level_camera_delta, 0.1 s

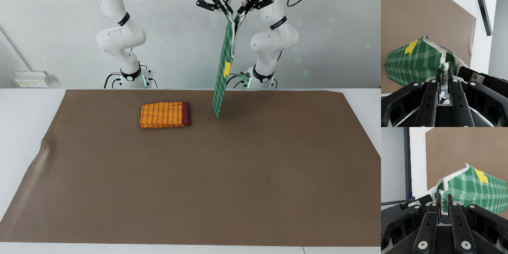R 120 336 689, 64 71 -29, -74 67 2, 12. L 167 337 694, -58 72 -38, -75 -66 -12, 12. Camera 879, 0 81 59, 100 -1 0

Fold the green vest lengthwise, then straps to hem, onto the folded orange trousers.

R499500501500500500488 L500500499500500500488
